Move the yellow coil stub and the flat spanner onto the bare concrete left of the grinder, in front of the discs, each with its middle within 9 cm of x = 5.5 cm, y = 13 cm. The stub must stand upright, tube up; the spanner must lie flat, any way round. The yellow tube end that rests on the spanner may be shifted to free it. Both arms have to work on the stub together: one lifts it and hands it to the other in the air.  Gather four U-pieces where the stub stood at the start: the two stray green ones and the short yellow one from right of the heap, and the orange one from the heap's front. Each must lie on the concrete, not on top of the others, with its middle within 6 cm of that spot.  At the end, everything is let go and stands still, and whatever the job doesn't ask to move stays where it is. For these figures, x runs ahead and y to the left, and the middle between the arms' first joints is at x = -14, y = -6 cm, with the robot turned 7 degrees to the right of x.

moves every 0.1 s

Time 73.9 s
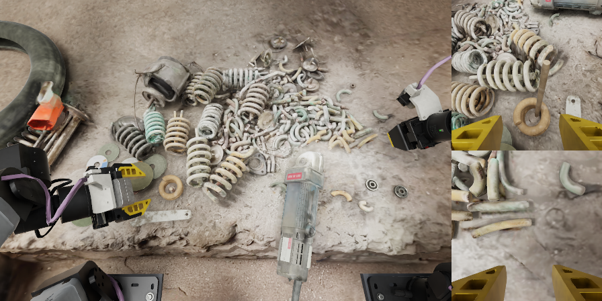C564 R603632324489593536591496540034 L461618285578550537526527407044

R507496533502467497500
R507497533502468499500
R506497530503471500500
R503498524502475502500
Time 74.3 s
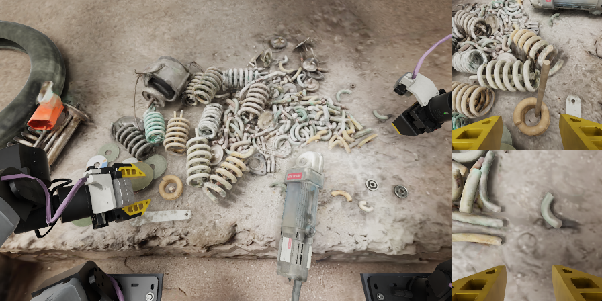C564 R608633334486594532578491562034 L461618285578550537526527407044

R501498519502479503500
R499497516502482504500
R498497514502485505500
R497497512502487505500
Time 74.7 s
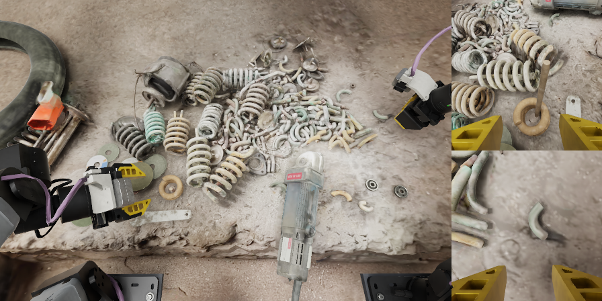C564 R610634339483594529568490573034 L461618285578550537526527407044

R497497511502489505500
R497497510502490505500
R497497511502491506500
R497497511502492506500
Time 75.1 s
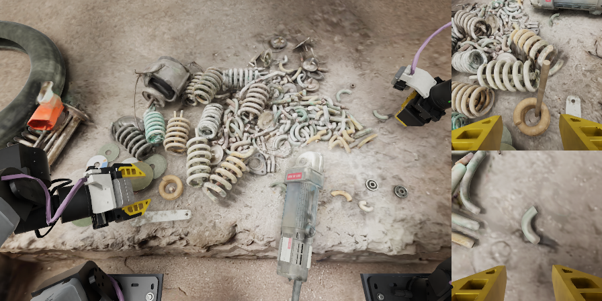C564 R612634341481594527562490578034 L461618285578550537526527407044

R496497509502494506500
R495497505502495506500
R494496504502496506500
R494496504502497506500
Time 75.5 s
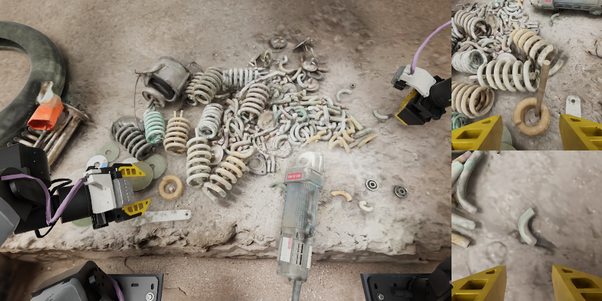C564 R612634342481594527560490579034 L461618285578550537526527407044

R494496505502497506500
R494495505503497506500
R495496504502498506500
R496497502502498504500
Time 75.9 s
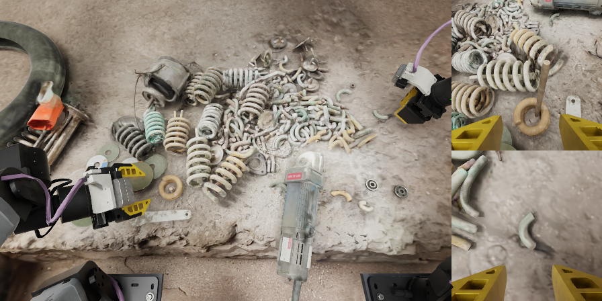C564 R611633343477593528559491580034 L461618285578550537526527407044

R497499502501499503500
R498500501
hold
hold
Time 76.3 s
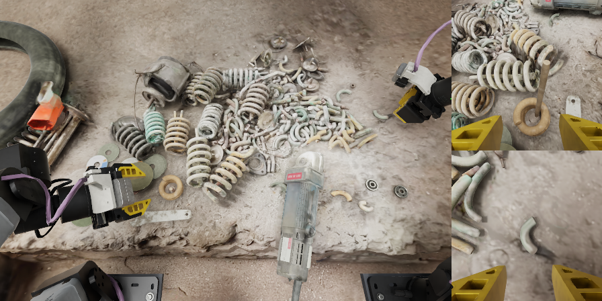C564 R610633343474592528558492581034 L461618285578550537526527407044

hold
hold
R498511502498499500500
R496521504496499500500
R496521504496498500500
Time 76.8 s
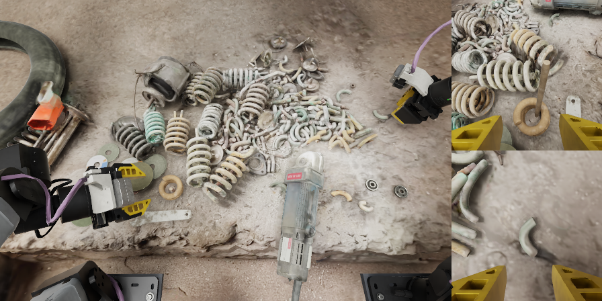C564 R610637343474593526558494581034 L461618285578550537526527407044

R496521504496498500500
R494516505498498500500
R493513507498498499500
R493510504
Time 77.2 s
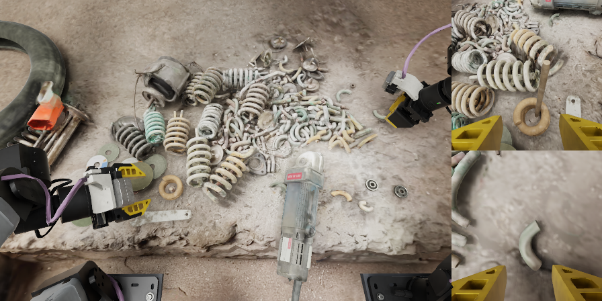C564 R610642344472594522558498582034 L461618285578550537526527407044

R494509504499498499500
R495509503499499499500
R496509503499499499500
R495510503498498499500
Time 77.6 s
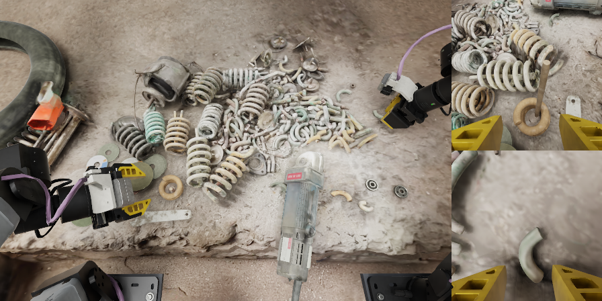C564 R609645345472594520557500582034 L461618285578550537526527407044

R494510503
R494510503498498499500
R495507501
R496505501
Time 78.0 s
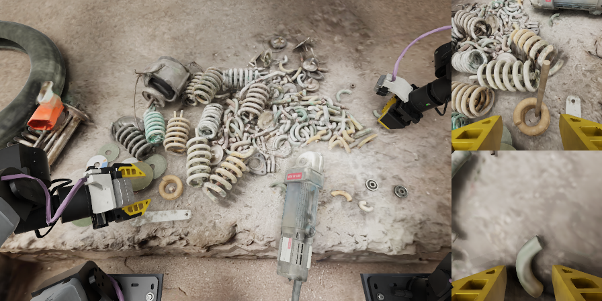C564 R608647346471594519556501583034 L461618285578550537526527407044

R497503500
R497503499
R497503499
R497503499
R497503499
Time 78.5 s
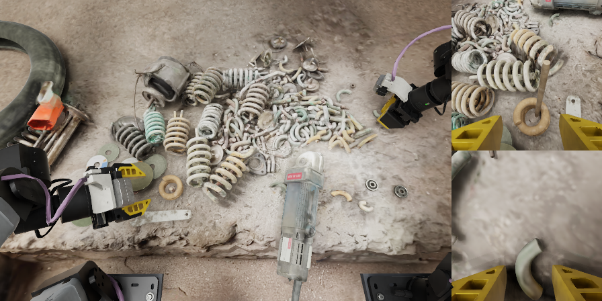C564 R608647346471594519556501583034 L461618285578550537526527407044

R498503499
R499503498
R501503498
R501503498
R501503498
R501503498
R500502498
R501502498
R501502498
R501502498
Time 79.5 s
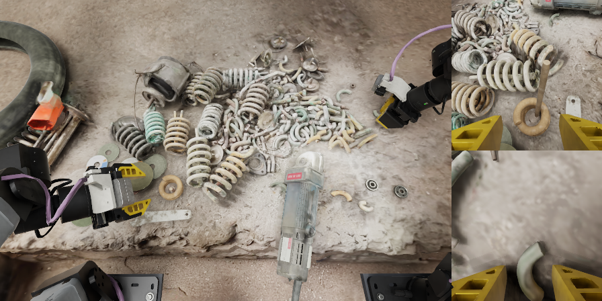C564 R607647346472594518555500583034 L461618285578550537526527407044

R501502498500500500466
R500502498500500500466
R499502497499500501486
R499502496499500501487
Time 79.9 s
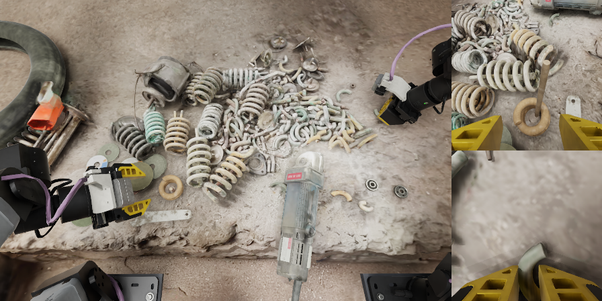C564 R608647347473594519555499583014 L461618285578550537526527407044

R499502496499500501487
R499502497
R499502497
R499502497
R499502496
R499502497
R499502497
R499502496
R499502496
R499502497
R499502496
R499502496
R499502496
R499502496
R499502496
R499487497502501500490
R499473497505501499490
R498459494508500499490
R496446494511500499490
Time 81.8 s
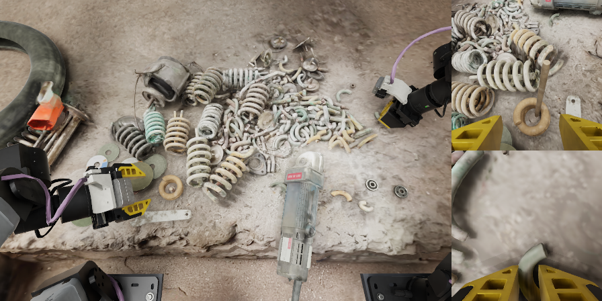C564 R607646343473594519555499583013 L461618285578550537526527407044

R491444490515499499490
R486449485517499500490
R480463477515498502490
R477473478515498503490
